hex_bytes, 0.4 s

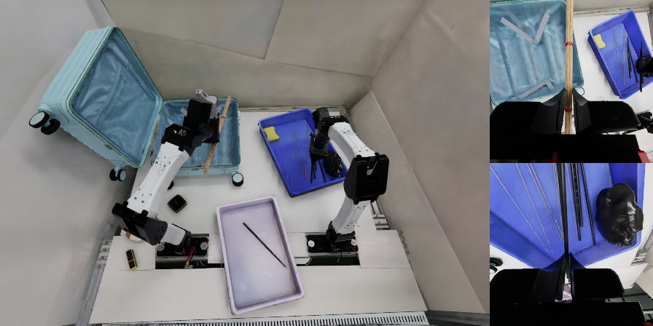R 314 832 524, 5 98 17, 97 -1 -24, 7. L -110 640 513, 20 63 75, 98 -10 -18, 14. Camera 946, 0 86 52, 100 0 0

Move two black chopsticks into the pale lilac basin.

7F08107AF7F87F07E7FFF800800800800800800FFF
